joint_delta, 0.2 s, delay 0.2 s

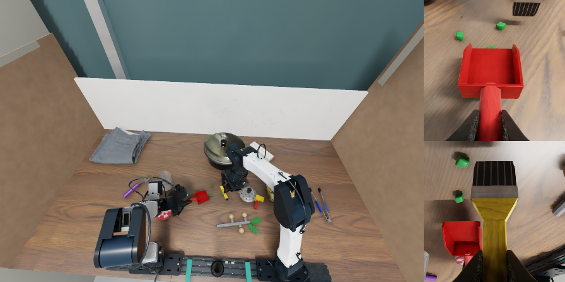R joints 28 113 90 -68 -25 90, 292 -17 119, -21 36 -91, -89 -46 2, 17. L joints 7 83 21 0 53 55, 254 151 66, 39 -75 -53, -88 -47 2, 16. Camera -84 45 882, 67 1 -74, 5 -100 2

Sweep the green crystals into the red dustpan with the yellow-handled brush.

R502486493498494499485 L500500499500500500484
